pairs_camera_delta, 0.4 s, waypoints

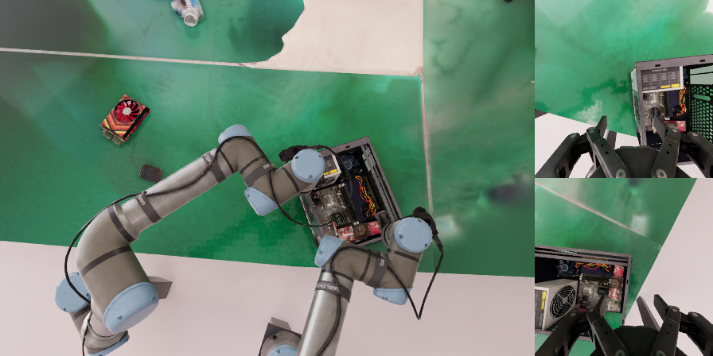R 358 175 1128, 15 17 97, 42 88 -22, 88. L 92 37 1163, 0 20 98, 97 -22 5, 87. Camera 1396, 0 -26 -96

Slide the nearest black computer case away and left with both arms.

R: position x=+13 y=+7 z=+40 rotation rx=-1.5 ry=+0.3 rz=+7.2 | L: position x=+42 y=+17 z=+40 rotation rx=-3.8 ry=-1.3 rz=-4.5
